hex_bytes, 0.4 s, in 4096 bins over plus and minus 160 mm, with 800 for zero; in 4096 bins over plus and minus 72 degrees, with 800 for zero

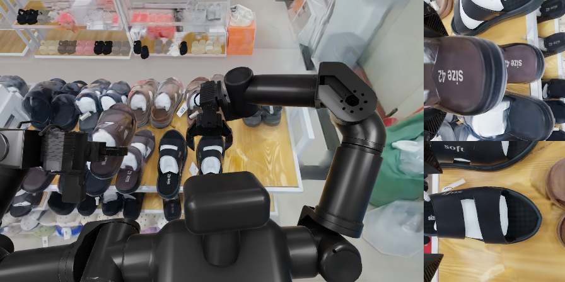R -8 731 390, 0 98 -17, 100 0 0, 103. L -328 673 365, 4 86 50, -100 0 9, 89. Camera 845, 0 86 51, 100 0 0

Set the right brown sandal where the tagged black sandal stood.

82E7E65708A47D7A2D000800800800800800800784
